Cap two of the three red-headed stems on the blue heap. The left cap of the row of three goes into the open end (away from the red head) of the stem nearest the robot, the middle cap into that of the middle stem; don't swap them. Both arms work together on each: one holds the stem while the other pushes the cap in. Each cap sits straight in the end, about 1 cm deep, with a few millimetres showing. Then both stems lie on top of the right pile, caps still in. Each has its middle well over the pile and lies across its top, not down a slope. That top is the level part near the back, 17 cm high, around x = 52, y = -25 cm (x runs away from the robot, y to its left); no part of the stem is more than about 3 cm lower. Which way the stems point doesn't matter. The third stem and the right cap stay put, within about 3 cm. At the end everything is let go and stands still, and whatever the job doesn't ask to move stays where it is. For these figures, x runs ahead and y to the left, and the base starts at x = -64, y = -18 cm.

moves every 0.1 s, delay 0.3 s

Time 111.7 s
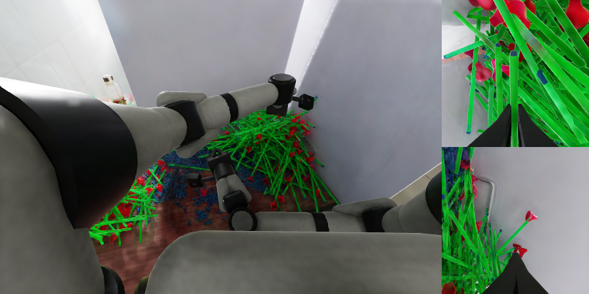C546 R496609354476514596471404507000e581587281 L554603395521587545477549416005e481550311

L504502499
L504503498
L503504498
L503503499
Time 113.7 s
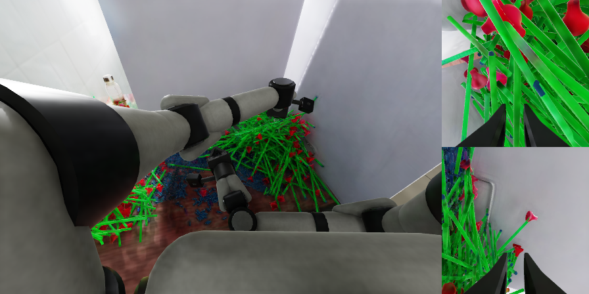C546 R496609354476514596471404507015e581587281 L555605395521587545476549416016e483551310

L498499501
L498499502
L499499501
L499494498
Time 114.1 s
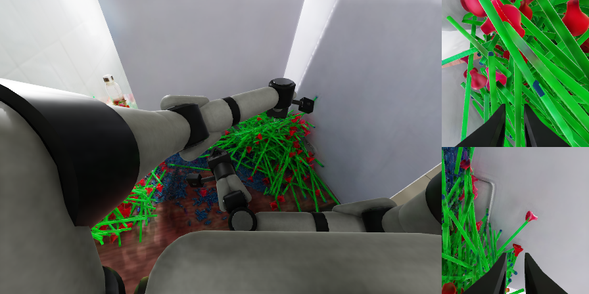C546 R496609354476514596471404507015e581587281 L555605395521587545476549416016e483551310

L498488495
L497486494
L497486494
L496486494
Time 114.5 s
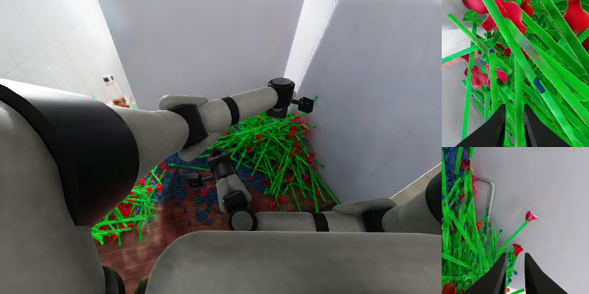C546 R496609354476514596471404507015e581587281 L554604395521586546477550417016e481551310

L496487494
L497489495
L497489494
L496489493
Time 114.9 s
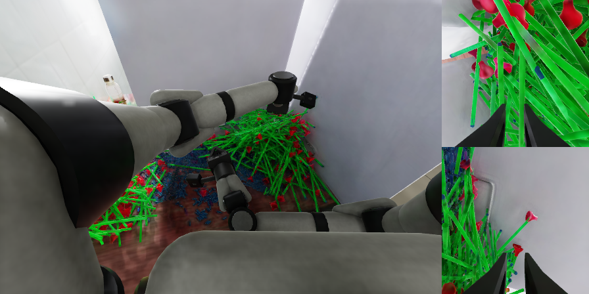C546 R496609354476514596471404507015e581587281 L553598393522586546477550417016e478549311

L496488493
L497490494
L497492494
L497492495
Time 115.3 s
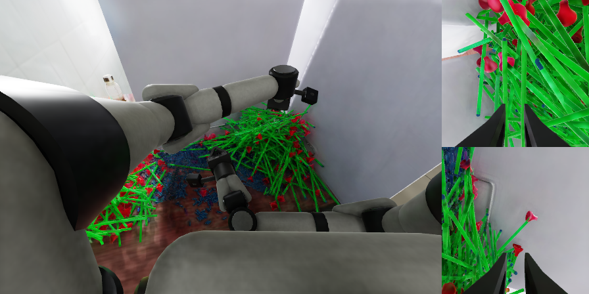C546 R496609354476514596471404507015e581587281 L552593391522586546477550417016e475547311

L498493495
L498494495
L498495495
L498495496
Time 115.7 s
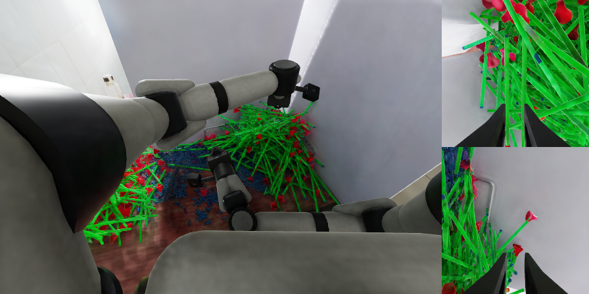C546 R496609354476514596471404507015e581587281 L552590390521586546477550417016e473545311

L499497497
L499497496
L499497496
L499496496
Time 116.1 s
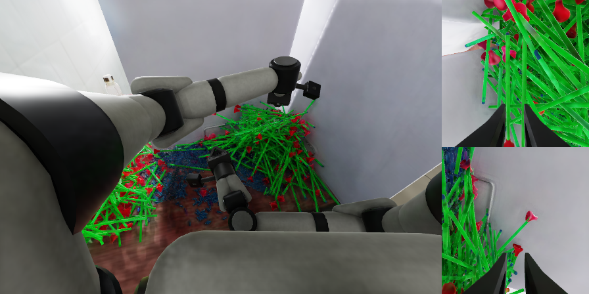C546 R496609354476514596471404507015e581587281 L551588389521586546477550417016e472544311

L499496496
L499496496
L499496496
L498496496
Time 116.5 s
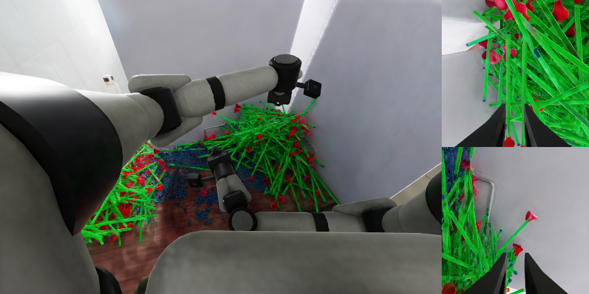C546 R496609354476514596471404507015e581587281 L551586388521586546477550417016e472543311

L499496496
L499496496
L499496495
L498497496
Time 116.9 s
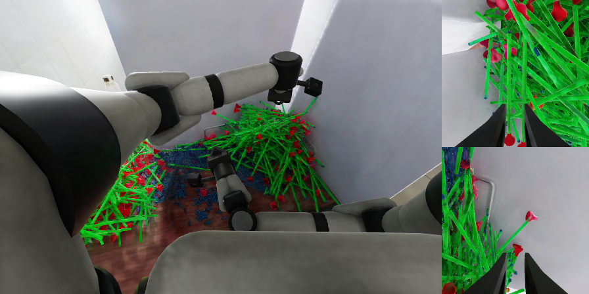C546 R496609354476514596471404507015e581587281 L550585387521586546477550417016e471543311

L499499497
L499501498
L500501498
L500501498
